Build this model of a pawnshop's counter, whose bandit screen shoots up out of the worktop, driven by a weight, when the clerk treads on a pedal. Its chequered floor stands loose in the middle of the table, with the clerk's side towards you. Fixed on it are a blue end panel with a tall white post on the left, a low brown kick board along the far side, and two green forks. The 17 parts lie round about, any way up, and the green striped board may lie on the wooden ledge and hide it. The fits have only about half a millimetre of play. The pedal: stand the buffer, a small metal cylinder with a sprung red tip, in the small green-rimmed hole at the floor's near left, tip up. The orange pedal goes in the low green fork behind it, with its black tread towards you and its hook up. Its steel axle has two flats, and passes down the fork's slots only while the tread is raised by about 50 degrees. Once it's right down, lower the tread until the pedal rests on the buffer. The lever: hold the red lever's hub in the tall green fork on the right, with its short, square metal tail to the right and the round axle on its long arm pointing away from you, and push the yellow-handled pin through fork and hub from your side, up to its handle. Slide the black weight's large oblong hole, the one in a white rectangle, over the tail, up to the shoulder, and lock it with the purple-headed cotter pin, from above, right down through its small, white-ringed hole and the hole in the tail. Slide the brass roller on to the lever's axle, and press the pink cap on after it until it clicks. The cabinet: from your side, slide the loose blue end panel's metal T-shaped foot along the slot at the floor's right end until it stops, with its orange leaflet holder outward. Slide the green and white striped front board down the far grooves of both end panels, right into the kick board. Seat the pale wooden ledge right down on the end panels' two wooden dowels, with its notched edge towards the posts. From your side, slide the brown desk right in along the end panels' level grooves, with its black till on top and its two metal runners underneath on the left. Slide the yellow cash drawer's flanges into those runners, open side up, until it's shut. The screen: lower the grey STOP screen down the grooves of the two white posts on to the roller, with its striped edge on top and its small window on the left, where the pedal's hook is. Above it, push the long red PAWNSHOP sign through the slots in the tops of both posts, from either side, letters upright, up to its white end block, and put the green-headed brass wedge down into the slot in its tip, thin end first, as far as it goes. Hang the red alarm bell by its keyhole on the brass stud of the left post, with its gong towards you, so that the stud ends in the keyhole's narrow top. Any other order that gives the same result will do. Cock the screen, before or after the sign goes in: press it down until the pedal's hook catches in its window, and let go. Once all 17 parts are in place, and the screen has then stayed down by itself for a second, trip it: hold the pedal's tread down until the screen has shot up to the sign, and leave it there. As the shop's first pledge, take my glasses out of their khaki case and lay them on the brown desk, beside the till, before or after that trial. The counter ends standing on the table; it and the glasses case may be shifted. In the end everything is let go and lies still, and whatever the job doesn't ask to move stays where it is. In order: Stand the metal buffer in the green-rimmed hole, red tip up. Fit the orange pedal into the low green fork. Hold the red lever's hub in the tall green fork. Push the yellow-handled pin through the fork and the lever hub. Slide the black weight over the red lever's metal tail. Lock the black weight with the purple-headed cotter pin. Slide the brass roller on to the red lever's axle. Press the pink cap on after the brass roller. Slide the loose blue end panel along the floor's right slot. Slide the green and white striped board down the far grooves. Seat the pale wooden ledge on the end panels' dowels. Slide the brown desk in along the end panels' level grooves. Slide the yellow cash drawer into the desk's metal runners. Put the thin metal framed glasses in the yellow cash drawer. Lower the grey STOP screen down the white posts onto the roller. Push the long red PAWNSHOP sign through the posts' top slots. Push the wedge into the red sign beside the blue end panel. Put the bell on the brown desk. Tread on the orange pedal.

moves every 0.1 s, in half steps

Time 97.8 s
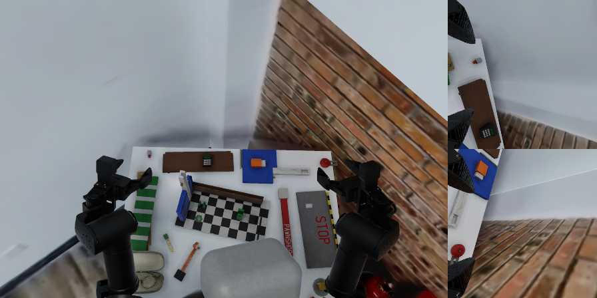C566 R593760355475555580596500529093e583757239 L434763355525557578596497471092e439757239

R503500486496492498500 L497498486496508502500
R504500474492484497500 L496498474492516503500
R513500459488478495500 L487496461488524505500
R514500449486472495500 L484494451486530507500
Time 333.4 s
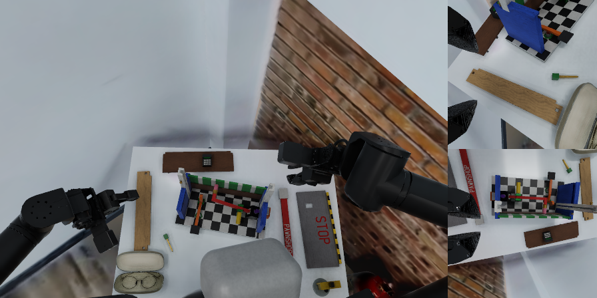C566 R552726331472593523515480597020e629654267 L427772322524593529414534462071e381679234

R561500483 L504540506491514513500
R575502480504500500500 L511546507489518513500
R547500487 L509530509492512507500
R545502487504500502500 L507530510494510506500
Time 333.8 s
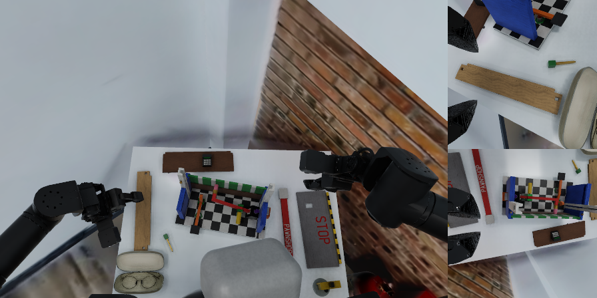C566 R564726328472592526515478596020e637661256 L428779322519596521408525468071e381687242

R559502484506500502500 L505538510493514513500
R573506481 L511546509489518513500
R545504487504500500500 L511530509492512507500
R545506487 L509530511495510508500
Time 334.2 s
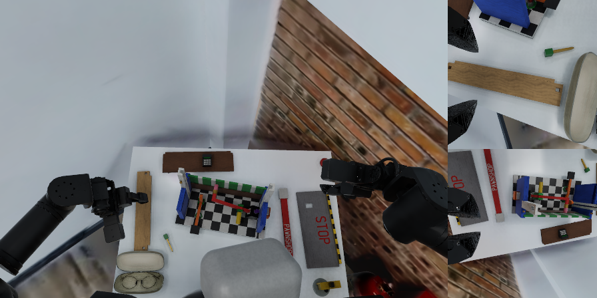C566 R575726325472592529515475596020e643672245 L429787323512598513404515476071e384694250

R559506482504500500500 L505540510491514513500
R571510481506502502500 L513550509489518513500
R541508487 L509532507494510506500
R537522487502500502500 L508532505494510506500
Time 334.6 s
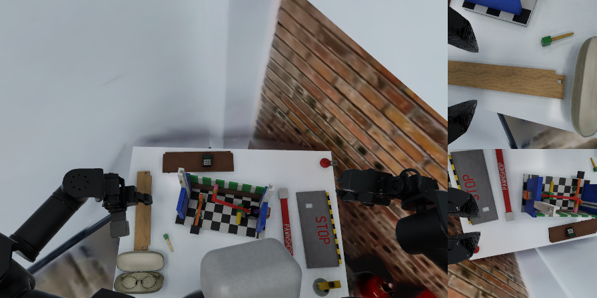C566 R586728323472590532515471595020e646685234 L429795325506600507401507484071e387701257

R549534486504498502500 L502542506493512511500
R549540484502502502500 L508544505493512509500
R537552487502502502500 L506534506494508504500
R527564490504500502500 L504528504496506504500
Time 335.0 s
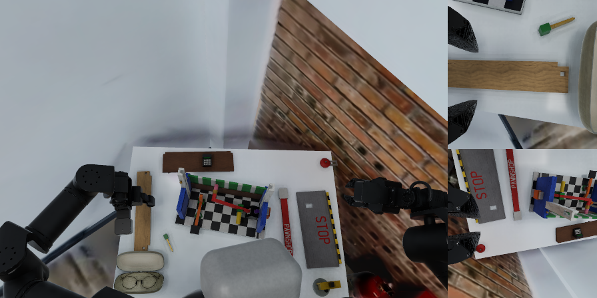C566 R594736321471589536514467593020e644696223 L430802325501600502400501491071e391706263

R525572488504502502500 L504526504496504504500
R521572490e483544455 L504516502
R518568493502502502500e483536465 L502506502
R512556495
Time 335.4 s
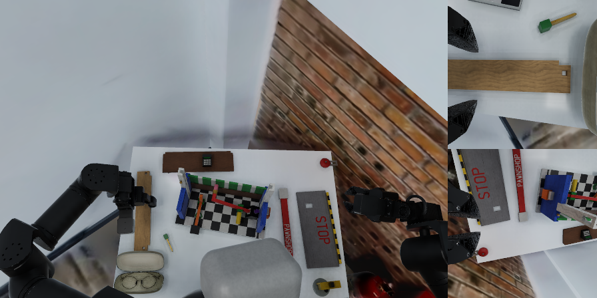C566 R598748320470587539515464592020e641704214 L430805326499600501400499492071e393708265

R512546493500500500500
R508530495
R508526495500502500500
R508524497
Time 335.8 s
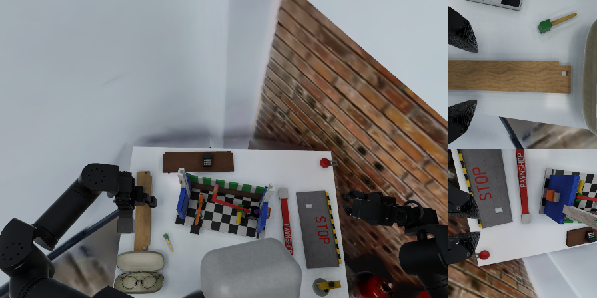C566 R599754319470587540515463592020e640705211 L430805326499600501400499492071e393708265

R506524498
R506520498502500500500
R506516498e493510490
R506518498
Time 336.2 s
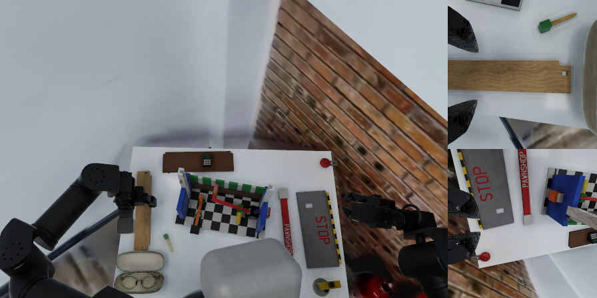C566 R600757319470586541515462591020e639706209 L430805326499600501400499492071e393708265

R504514500
R504514500
R504510500
R504506498
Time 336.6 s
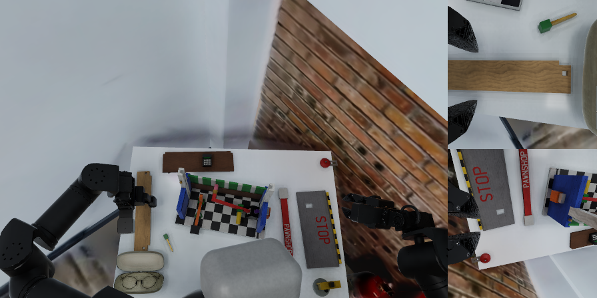C566 R600760319470586540515462591020e639707209 L430805326499600501400499492071e393708265

R504504500
hold
hold
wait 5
L500512500
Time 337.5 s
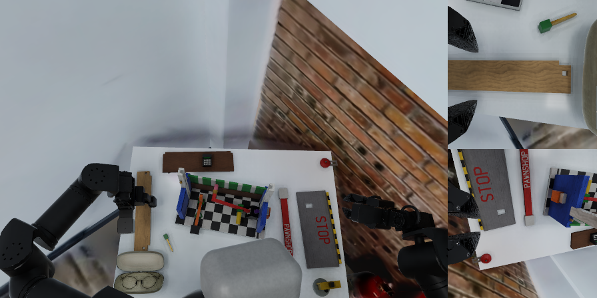C566 R601760319470586540515462591020e639707209 L430805326499600501400499492071e393708265

L502526502
L504522500
L504518498498500498500
L500518500
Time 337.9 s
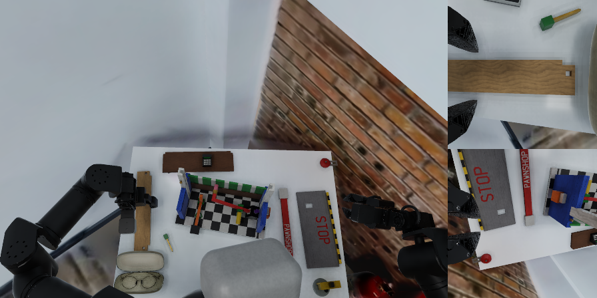C566 R601760319470586540515462591020e639707209 L430809326499600501400500492071e394710266

L500520498
L502518498
L502516498
L502510498
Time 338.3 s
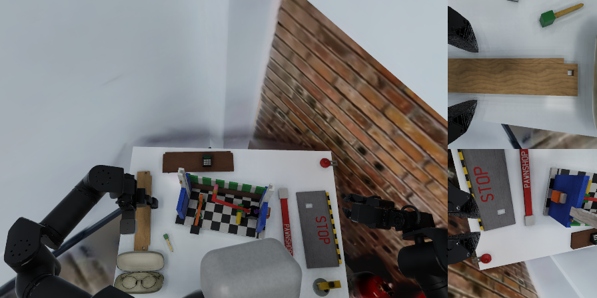C566 R601760319470586540515462591020e639707209 L430812326500600500400500493071e395711267

L502510498
L502512500
L500514500
L500508500
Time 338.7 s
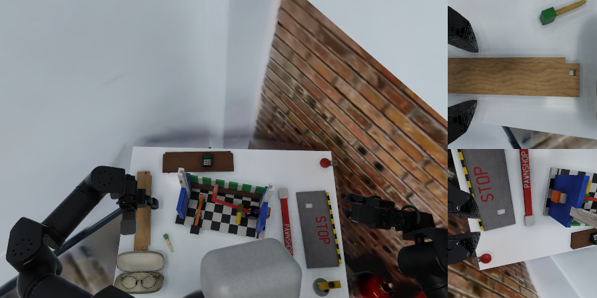C566 R601760319470586540515462591020e639707209 L430814326500600500400500493071e396712267

L502504498
hold
hold
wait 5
L500500500500500498460
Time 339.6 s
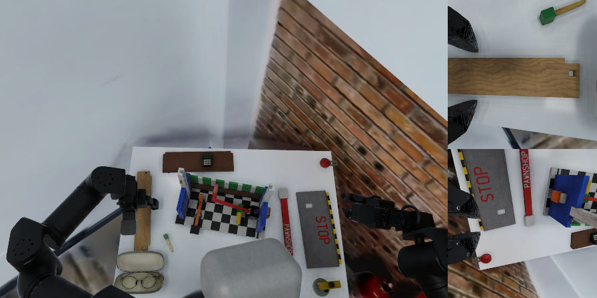C566 R601760319470586540515462591020e639707209 L431814326500600500400500492067e396712267

L500500500500500498460
L496500500500500500460
L498502500500500500460
L498502500500500500460
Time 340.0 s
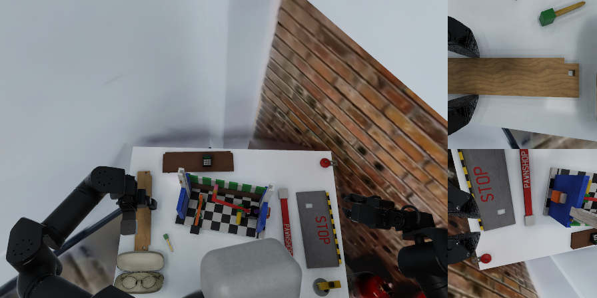C566 R601760319470586540515462591020e639707209 L431814326501600500400501493055e396712267

L498502500500500502460
hold
hold
hold
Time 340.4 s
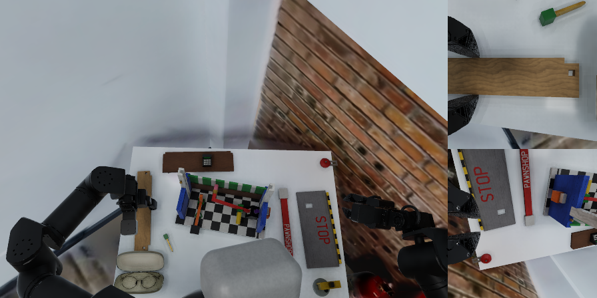C566 R601760319470586540515462591020e639707209 L431814326500600500400500493055e396712267

hold
L501490508502502498490
L503480516502504498490
L512456533506512494490
L522440549509518489490
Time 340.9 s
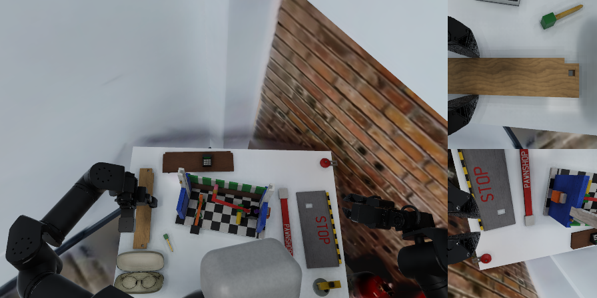C566 R601760319470586540515462591020e639707209 L432810329503600502400503499055e396710269

L529426564515524487490
L533420568517528487490
L539422567519530485490
L541426565519530483490
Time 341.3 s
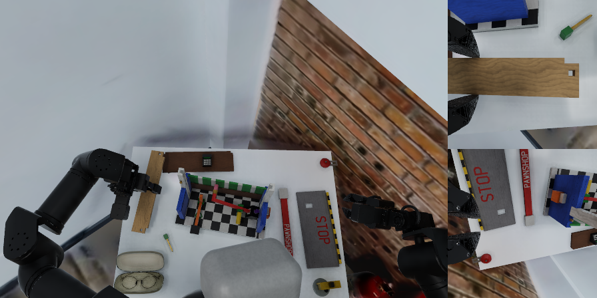C566 R601760319470586540515462591020e639707209 L439796341515598511403512520055e397706273

L540432559517532483490
L544434559515532483490
L550438552513534487490
L554442546513534489490
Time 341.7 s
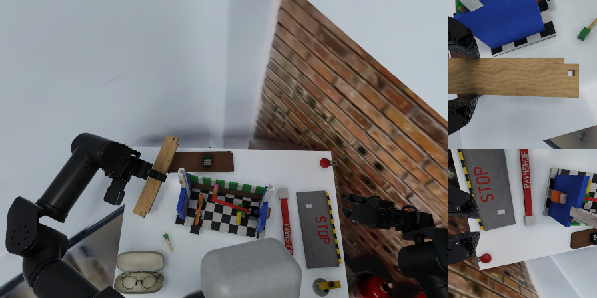C566 R601760319470586540515462591020e639707209 L448785351528595515412519544055e400702278

L561448536513536491490
L562452530512538493490
L566456525510538495490e522464532
L566460523508536497490e525462534
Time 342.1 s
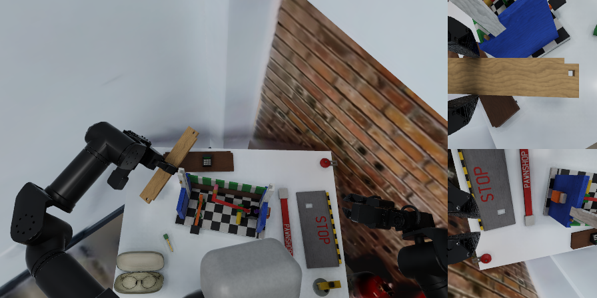C566 R601760319470586540515462591020e639707209 L460776357536592513428519566055e404697284

L539476513504522502490
L543478509504524502490
L555474508506532502490
L549478506506524502490
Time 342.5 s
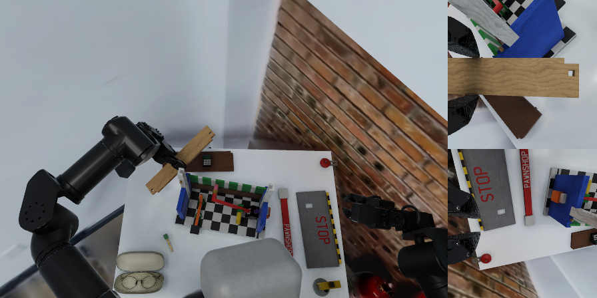C566 R601760319470586540515462591020e639707209 L468773359538592510440516578055e408694288

L546482503504524504490
L556480502504530506490
L550482500504522502490
L548486496504524504490
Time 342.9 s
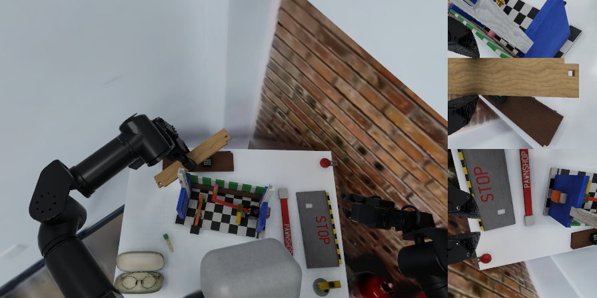C566 R601760319470586540515462591020e639707209 L479769359536593506455512589055e414690293

L556488494505530510490
L550486494502524506490
L547490489503524508490
L549496486505528514490
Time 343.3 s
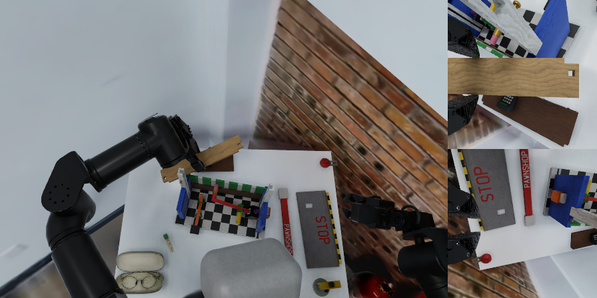C566 R601760319470586540515462591020e639707209 L486768358532595503469508595055e419688297

L572496475503536516490
L568498473503536518490
L560506470503534520490
L554508466503532520490
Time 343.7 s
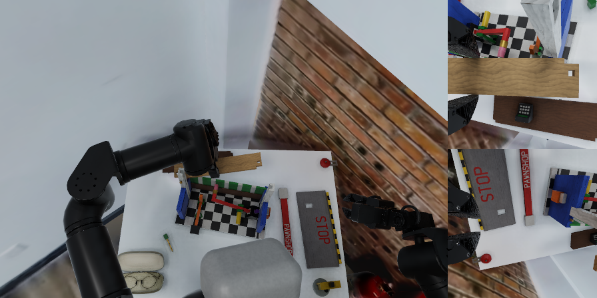C566 R601760319470586540515462591020e639707209 L500769353521598498492503600055e432684303

L532506476503520514490
L522506478503516514490
L518510477503516516490
L522510472501518514490
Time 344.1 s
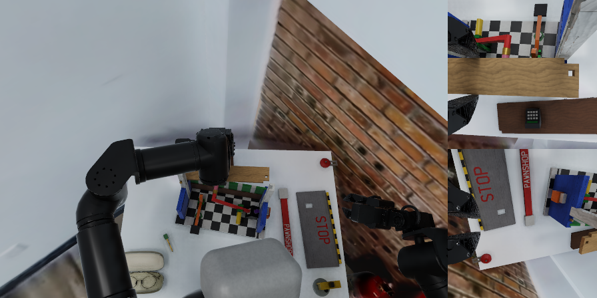C566 R601760319470586540515462591020e639707209 L507771346509600498508502600055e441681305

L512510479501512512490
L505510486503508508490
L505510486502508506490
L503508490502506506490
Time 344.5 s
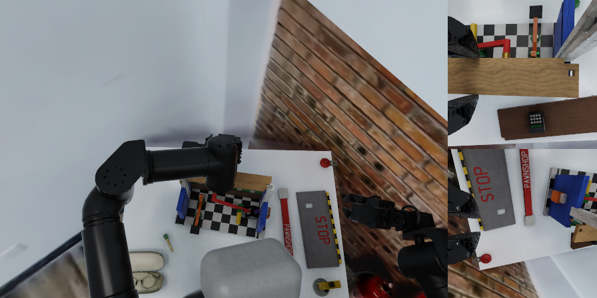C566 R601760319470586540515462591020e639707209 L508774343503600498515501599055e444681306

L503504492
L502504494
L500506494500502502490
L499508492
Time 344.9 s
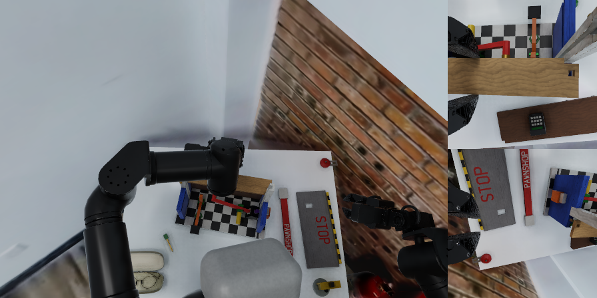C566 R601760319470586540515462591020e639707209 L508775342501600499516501599055e446681306

L499508492
L500506496
hold
hold
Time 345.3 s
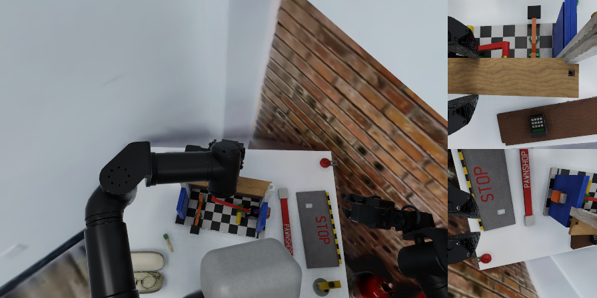C566 R601760319470586540515462591020e639707209 L508777341501600499517501599055e446682306

hold
L496502500498498502490
L494504498
L496504500
hold
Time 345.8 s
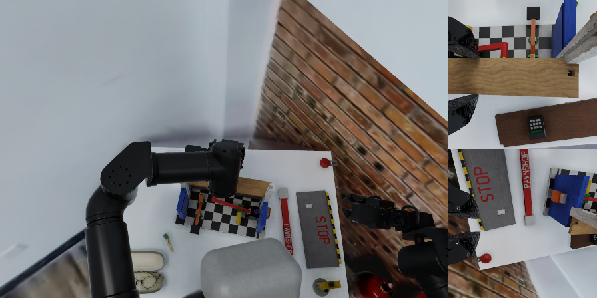C566 R601760319470586540515462591020e639707209 L508777341500600498516502599055e446682306

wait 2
L498502500500498502490
L498504502
L500504500
L500504500
